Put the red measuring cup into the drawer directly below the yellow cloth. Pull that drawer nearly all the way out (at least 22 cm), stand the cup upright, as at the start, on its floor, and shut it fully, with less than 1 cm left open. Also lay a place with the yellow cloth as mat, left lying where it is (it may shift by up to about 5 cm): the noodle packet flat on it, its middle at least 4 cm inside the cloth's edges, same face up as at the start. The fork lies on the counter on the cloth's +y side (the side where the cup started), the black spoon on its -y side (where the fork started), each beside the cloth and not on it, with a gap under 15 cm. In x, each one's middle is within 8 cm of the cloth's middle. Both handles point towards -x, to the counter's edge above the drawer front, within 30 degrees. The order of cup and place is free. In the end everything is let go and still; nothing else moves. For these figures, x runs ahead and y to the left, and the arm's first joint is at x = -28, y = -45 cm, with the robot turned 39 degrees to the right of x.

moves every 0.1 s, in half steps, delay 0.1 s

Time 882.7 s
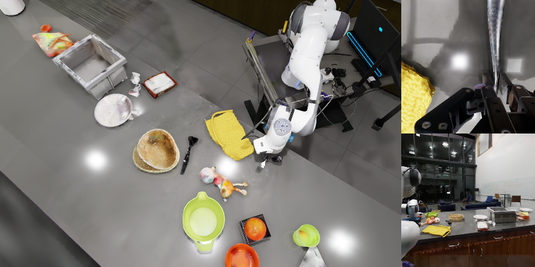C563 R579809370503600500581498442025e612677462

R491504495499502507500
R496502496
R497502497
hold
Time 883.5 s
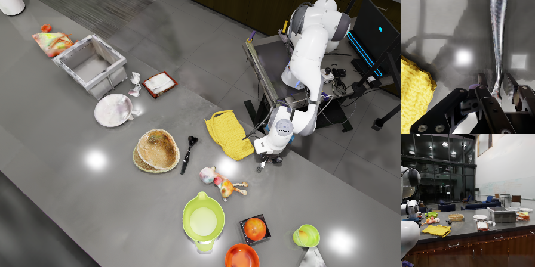C563 R578810369500600500581500441028e613677461

hold
R500458500
R500416500
R486378506500498500522
R474350517501496499522
R448360531501494499519
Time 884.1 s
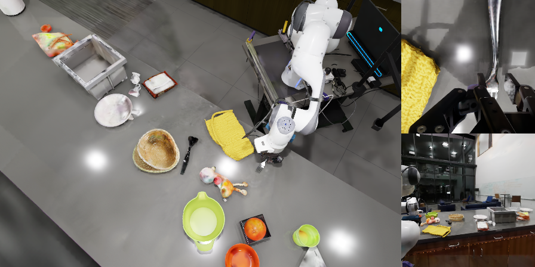C563 R576801367498600498581501441035e614675464

R426380538499490499511
R419416543498488496500
R421442540497488495500
R427462534497486495500
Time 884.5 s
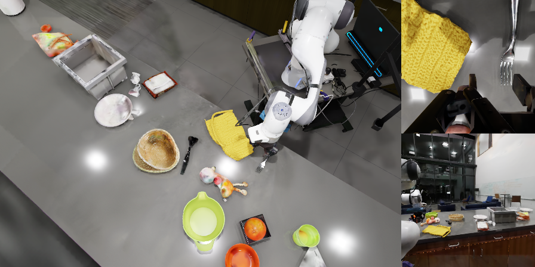C563 R563784370494600496582503442050e615670471

R432470528495486493500
R431480526495484493500
R428488524493484493500
R427496521493484493500
